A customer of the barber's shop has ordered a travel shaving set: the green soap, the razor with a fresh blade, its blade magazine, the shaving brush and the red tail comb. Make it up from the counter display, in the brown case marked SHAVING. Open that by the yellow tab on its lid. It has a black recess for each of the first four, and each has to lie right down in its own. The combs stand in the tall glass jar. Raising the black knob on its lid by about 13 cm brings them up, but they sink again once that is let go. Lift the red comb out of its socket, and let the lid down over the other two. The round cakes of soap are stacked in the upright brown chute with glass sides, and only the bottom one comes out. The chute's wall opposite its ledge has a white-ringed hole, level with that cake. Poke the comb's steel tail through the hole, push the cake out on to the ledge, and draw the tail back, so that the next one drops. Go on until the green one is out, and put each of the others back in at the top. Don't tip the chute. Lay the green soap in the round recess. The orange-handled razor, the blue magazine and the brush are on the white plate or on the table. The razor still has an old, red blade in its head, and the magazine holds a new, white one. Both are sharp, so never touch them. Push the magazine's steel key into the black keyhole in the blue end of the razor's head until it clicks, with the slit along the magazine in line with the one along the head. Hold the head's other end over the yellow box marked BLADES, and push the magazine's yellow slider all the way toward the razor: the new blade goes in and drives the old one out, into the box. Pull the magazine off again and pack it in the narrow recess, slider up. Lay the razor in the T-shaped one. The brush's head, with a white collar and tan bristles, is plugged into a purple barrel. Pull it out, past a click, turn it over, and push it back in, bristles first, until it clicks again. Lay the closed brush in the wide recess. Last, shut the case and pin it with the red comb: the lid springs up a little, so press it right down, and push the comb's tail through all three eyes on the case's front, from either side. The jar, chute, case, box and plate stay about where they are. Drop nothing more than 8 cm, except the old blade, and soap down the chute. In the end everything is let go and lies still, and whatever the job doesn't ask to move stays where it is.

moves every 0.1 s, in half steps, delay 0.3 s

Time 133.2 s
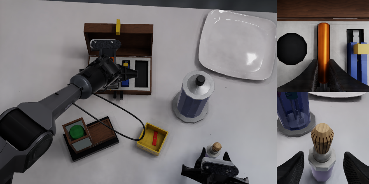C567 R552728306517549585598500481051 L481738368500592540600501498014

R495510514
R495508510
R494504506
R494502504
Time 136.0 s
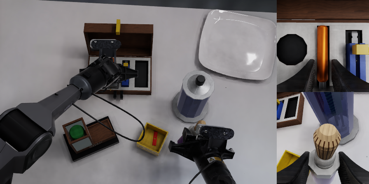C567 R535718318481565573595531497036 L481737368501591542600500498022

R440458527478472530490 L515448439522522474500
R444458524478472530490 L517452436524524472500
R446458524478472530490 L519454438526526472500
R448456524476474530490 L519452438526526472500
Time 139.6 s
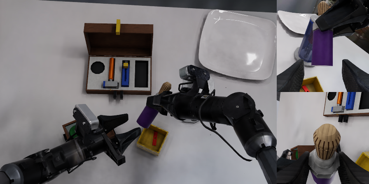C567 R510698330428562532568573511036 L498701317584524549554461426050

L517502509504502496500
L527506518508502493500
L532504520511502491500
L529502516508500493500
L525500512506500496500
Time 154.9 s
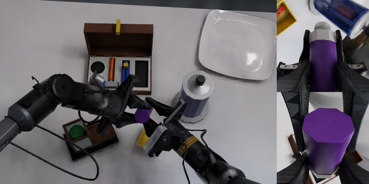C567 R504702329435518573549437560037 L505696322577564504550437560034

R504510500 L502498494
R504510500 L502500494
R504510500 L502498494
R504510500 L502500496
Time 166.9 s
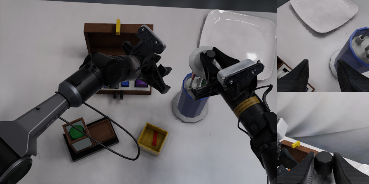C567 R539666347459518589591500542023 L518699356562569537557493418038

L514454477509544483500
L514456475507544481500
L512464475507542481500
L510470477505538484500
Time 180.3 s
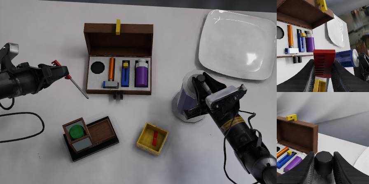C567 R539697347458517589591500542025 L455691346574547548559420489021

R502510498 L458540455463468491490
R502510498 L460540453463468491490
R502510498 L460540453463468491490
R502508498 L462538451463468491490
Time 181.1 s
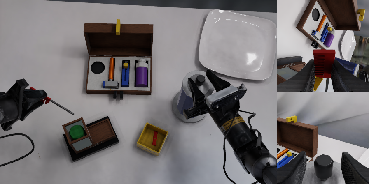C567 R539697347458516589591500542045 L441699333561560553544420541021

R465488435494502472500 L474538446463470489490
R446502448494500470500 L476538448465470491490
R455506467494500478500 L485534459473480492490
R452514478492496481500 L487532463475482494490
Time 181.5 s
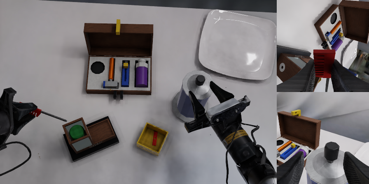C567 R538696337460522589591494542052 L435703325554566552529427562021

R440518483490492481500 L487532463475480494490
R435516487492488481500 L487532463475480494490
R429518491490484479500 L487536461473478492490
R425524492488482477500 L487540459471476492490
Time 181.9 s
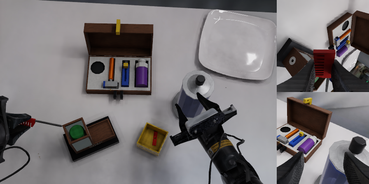C567 R529699330462532587588484545052 L431706319549571551517435574021

R435520493488484481500 L491536465473480494490
R435520493486480481500 L491540463471476492490
R427520494484476479500 L491546461469472492490
R443512494489480485500 L496538468477480494490
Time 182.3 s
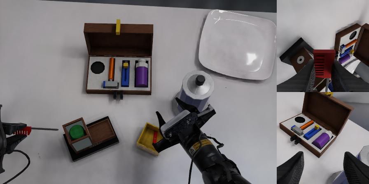C567 R518703328458542581581476554052 L429709314545575549503444583021

R445512494487478483500 L496544468475478494490
R441514494483476483500 L496550468473474494490
R435514495480468479500 L497564464467468492490
R439516495478466480500 L497572466467464494490
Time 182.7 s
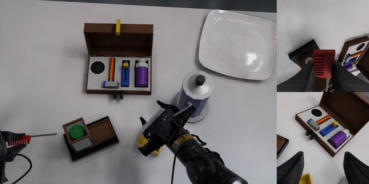C567 R508707327455553571571473565052 L428714309542579544490456589022

R448518496479466482500 L503576466468466496490
R452520496479464482500 L510580467470468496490
R454522498477464486500 L514570477478478498490
R456524497477462488500 L519560485482486499490
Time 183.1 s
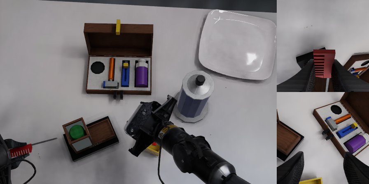C567 R498710326451566556555474579052 L427722305538584539472471591022

R452528496479460492500 L524548496490494501490
R447530494480460496500 L528542504494496500490
R445530492482462501500 L518530501
R451526494484466505500 L510522497496496500490
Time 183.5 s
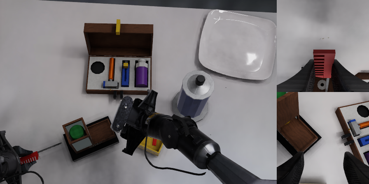C567 R490715325447577536535481592052 L430731302534588534461480590022

R458518495488470507500 L503516492494498498490
R466512497491476509500 L503516490494500498490
R474508498493480509500 L501514490
R478506500492482507500 L501514490
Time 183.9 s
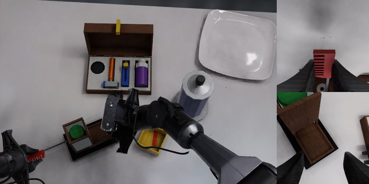C567 R482722324443580516515491599052 L432734303534588535460480590022

R482504499494486506500 L501512492
R484502499494488506500 L500508494
R488498501496490506500
R488498501494488506500
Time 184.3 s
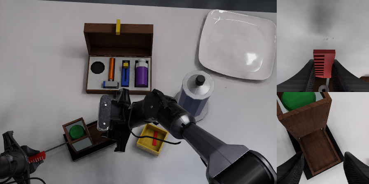C567 R477725323439579506504496600052 L433735303534588533460482590022

R488500501494486506500
R492498503494488506500
R494494502496494504500
R496492502
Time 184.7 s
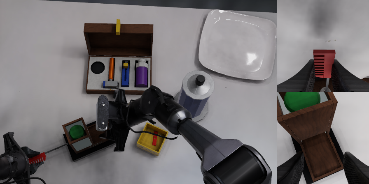C567 R476727323438578500497499600052 L433736302534588532460482590022

R498490502
R498490502
R498490502
R498490504
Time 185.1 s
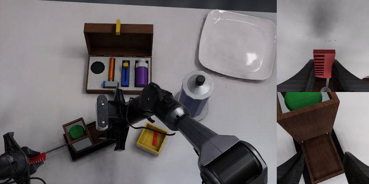C567 R475728323437578496494500600052 L433736302534588532460482590022

R498492502
R500496502
hold
hold
L502498502
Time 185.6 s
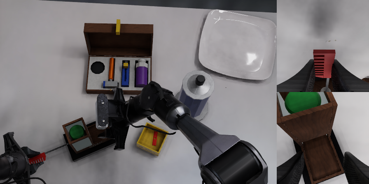C567 R475727323437577496494501600052 L433736302534588532460482590022

L506498502
L506500504
L506500504
L506498504500498502490
L508498503
L504498504
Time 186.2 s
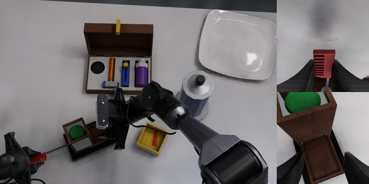C567 R475727323436577496494501600052 L433736302534588532461482590022

hold
hold
hold
L500498504500504504490
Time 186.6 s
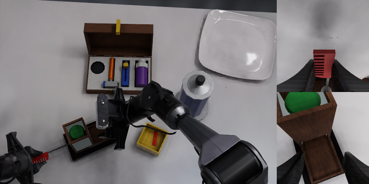C567 R475727323436577496494501600052 L435736302534588532459483590022

L500498506
L503498508
L503498508
L504498506
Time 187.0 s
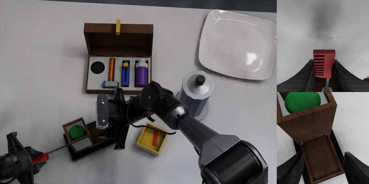C567 R475727323436577496494501600052 L435736302534589532460483590022

L504498506
L504498506
L506498506
L504498504
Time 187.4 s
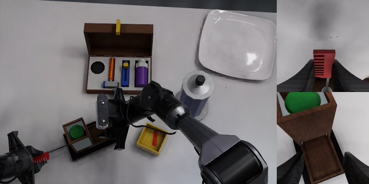C567 R475727323436577496494501600052 L435736303533589532461482590022

L502498504
L502498502
hold
hold
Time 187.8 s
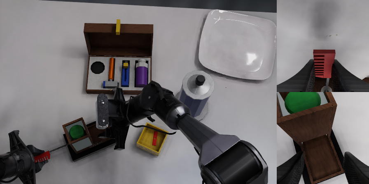C567 R475727323436577496494501600052 L436736303533589532461482590022

hold
hold
hold
hold
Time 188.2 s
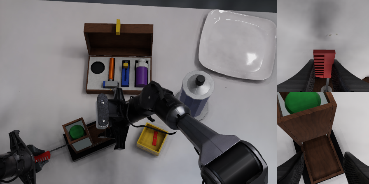C567 R475727323436577496494501600052 L436736303533589532461482590022

L512500505
L525500510
L531500516
L533500517
L533498517
L533498515
L523500508
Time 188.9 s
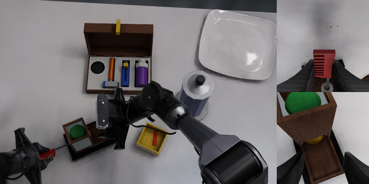C567 R475727323436577496494501600052 L440736305533589531461482590022

L519502509
L517502509
L517500509
L515500507
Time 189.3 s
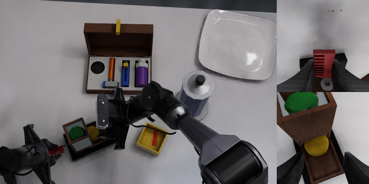C567 R475727323436577496494501600052 L445736307533589531461483590022

L515500507
L515500507502500500490
L515500507
L508500505
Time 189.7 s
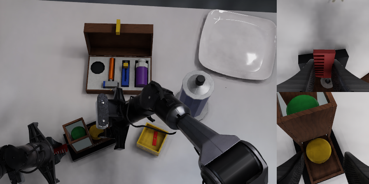C567 R475727323436577496494501600052 L448736308533589531461483590022

L504500502
hold
hold
R490512495 L486500495
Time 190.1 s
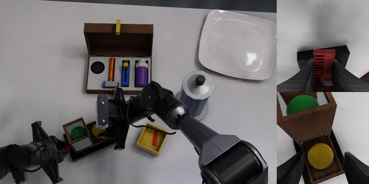C567 R475727323436577496494501600052 L449736309533589531461483590022

R479524490500498502500 L473502490
R479534490 L461502483
R485544491 L454502477
R491538493 L467502483
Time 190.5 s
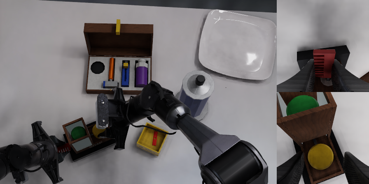C567 R474727323436577496494501600052 L449736309533589531462482591022

R495528492 L471504484
R498522494 L471502484
R498520494 L471502482
R498518494 L479502486
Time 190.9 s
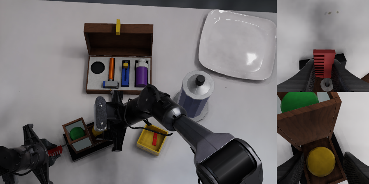C567 R473731323435576496493500600052 L443736307533589531463482591022

R498518494 L483504487
R498516494 L483504487
R498516494 L481502487
R498514494 L481502485
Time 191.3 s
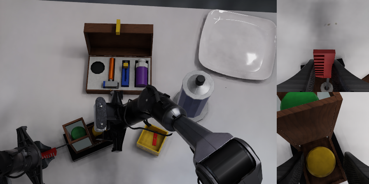C567 R472732323435576496493500600052 L440736305533589531463482591022

R498512494 L481504485
R500508496 L487502489
R500504498 L493502492
R500502500500500500460 L497502492
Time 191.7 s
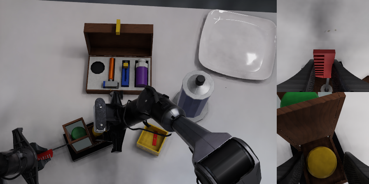C567 R472733322435576496493500600052 L437736304533589531463482591022

R500500500500500500460 L497502492
R500500500500500500462 L497502492
R500500500500500500462 L498502494
R500500500500500500462 L500502496
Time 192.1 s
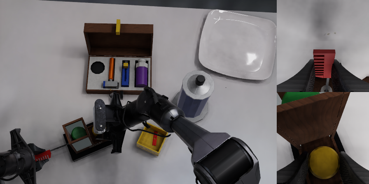C567 R472734322436576495493500600039 L436736304533589531463482591022

L500502496
hold
hold
hold
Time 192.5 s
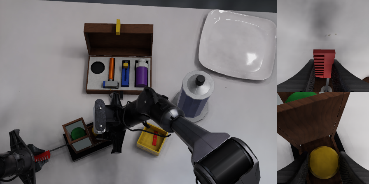C567 R472734322436576495493500600039 L436736303533589532462482591022

hold
R504478502
R508456503
R508416505
R506382506
R509362507
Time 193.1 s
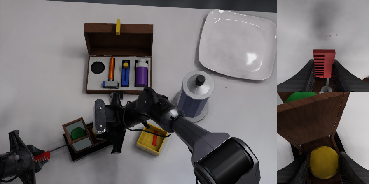C567 R472733322436577495493501600039 L436736303533589532461482590022

R511360507
R487402493
R469444482
R462474481
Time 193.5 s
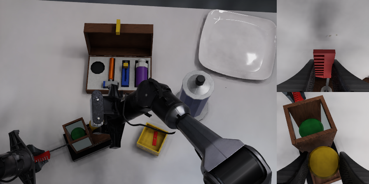C567 R472716322435576495492500600039 L436736303533589532461482590022

R460486479
R465492487
R471496492
R474496498
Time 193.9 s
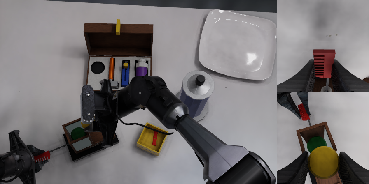C567 R468707319435576494492501600039 L436736303533589532461482590022

R478494502
R484492503
R488496505
R488500505
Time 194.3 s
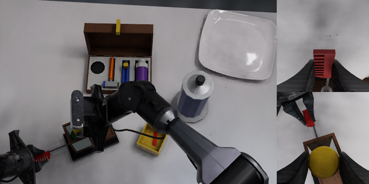C567 R463708316436577493492502600039 L436736303533589532461482590022

R488504505
R488504505
R492500505
R496496506
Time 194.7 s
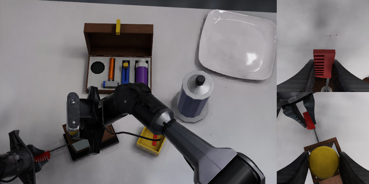C567 R461709315436577493492502600039 L436736303533589532461482590022

R498494506
R499494508
R498494506
R498494506
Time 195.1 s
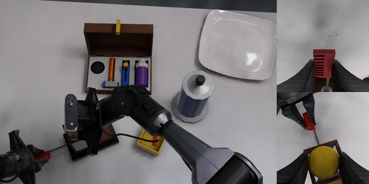C567 R460710315436577494492502600039 L436736303533589532461482590022

R498494506
R498496504
hold
hold
hold
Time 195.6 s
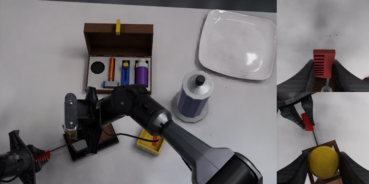C567 R459709316436577495493501600039 L436736303533589532461482590022

R500502500
R500504500
R500506500
R500508500
R500510498
R502512498
R502512496
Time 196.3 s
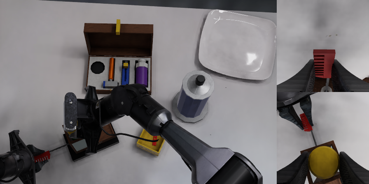C567 R459709316436577495493500600039 L436736303533589532461482590022

R502514494
R502514494
R502514494
R500510494
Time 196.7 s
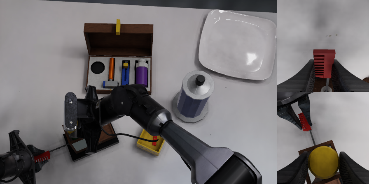C567 R459710317436577496494500600039 L436736303533589532461482590022

R500508494
R500508494498500502515
R500506494498500502515
R502506496500500500512
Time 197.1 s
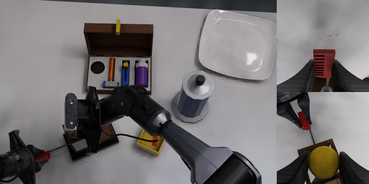C567 R459711317436577496493500600039 L436736303533589532461482590022

R502502496
hold
hold
hold
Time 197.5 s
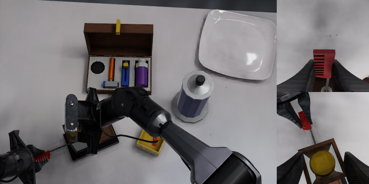C567 R459712316436576496494500600052 L436736303533589532461482590022

hold
R500496500
hold
hold
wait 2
